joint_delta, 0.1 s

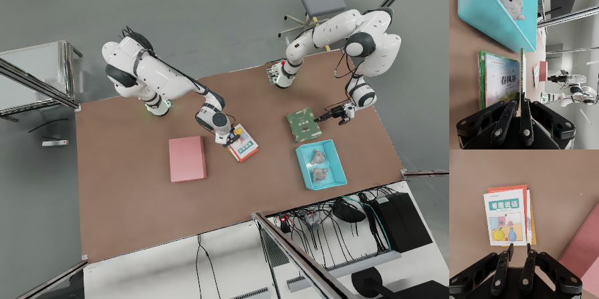R joints 28 18 19 -119 1 140 25, 399 -75 142, -5 12 -99, 34 -93 -13, 34. L joints 22 30 15 -122 -58 91 72, 430 596 111, 8 -92 -38, 0 -38 93, 5. Camera 696 -162 1167, -20 5 -98, 24 97 0

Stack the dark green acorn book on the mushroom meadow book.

R502505500506498498502501 L509526502525523476498495
